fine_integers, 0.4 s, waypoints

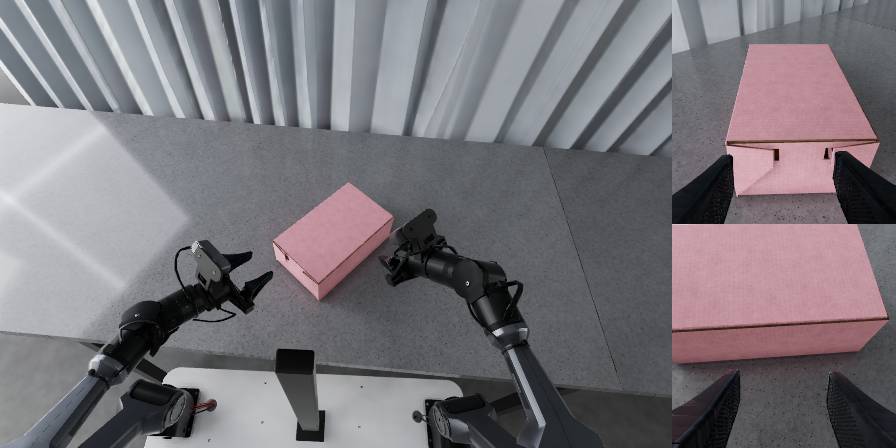R 280 -157 175, 56 48 -68, 65 -76 1, 50. L 245 124 153, 70 -65 -31, -68 -73 0, 59. Camera -100 -31 834, 56 -1 -83, 3 -100 3
27997,-15735,17494,-24836,-9323,-10935,5018,24482,12447,15316,20858,-8233,15218,5876

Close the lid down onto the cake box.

done
